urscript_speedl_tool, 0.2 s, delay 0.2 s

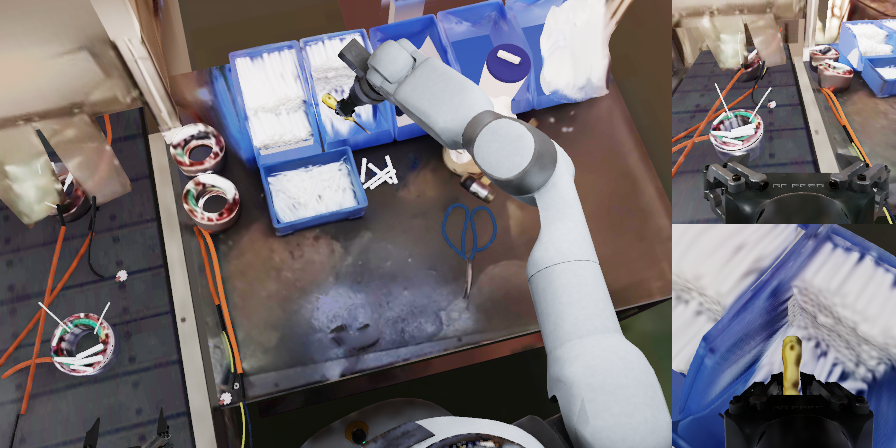R 10 1225 706, -31 91 26, 64 0 77, 20. L -339 1086 57, -14 59 80, 99 2 16, 102. Camera 1253, 0 94 34, 100 0 0

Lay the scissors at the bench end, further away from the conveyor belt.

speedl(in_tool([0.002, 0.004, -0.003, 0.00, 0.00, -0.02]), a=5) # right
rq_move(167) # right
speedl(in_tool([0.000, 0.000, 0.000, 0.00, 0.00, 0.00]), a=5) # left
rq_move(0) # left
